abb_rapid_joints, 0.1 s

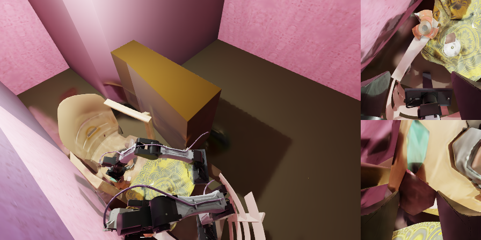R joints -3 157 110 -19 -7 22, 542 -149 79, 41 9 -91, -36 -90 -25, 51. L joints 11 85 111 -88 6 9, 272 187 545, 49 -2 -87, 0 -100 2, 87. Camera 136 265 1327, -3 -58 -82, -100 5 0
T_ROB_R: MoveAbsJ [-3.2,157.1,109.9,-18.9,-6.6,22.4], vmax, fine, tool0;
T_ROB_R: g_MoveTo 51.2;
T_ROB_L: MoveAbsJ [10.5,84.9,111.4,-87.9,6.3,8.8], vmax, fine, tool0;
T_ROB_L: g_MoveTo 87.0;

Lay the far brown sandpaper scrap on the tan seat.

T_ROB_R: MoveAbsJ [-3.2,162.2,118.3,-21.3,-3.9,26.2], vmax, fine, tool0;
T_ROB_R: g_MoveTo 31.4;
